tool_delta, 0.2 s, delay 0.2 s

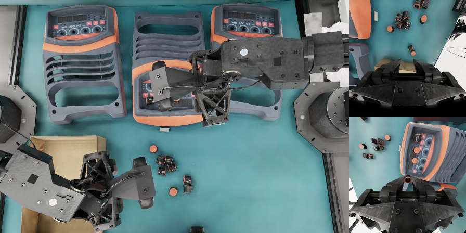R 65 535 153, -12 99 -1, -18 -1 98, 18. L -135 585 -46, 10 99 4, 21 2 -98, 34. Camera 675, 1 98 20, 100 -1 0

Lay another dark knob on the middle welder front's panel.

R513519502500501501485 L503521508499501500501
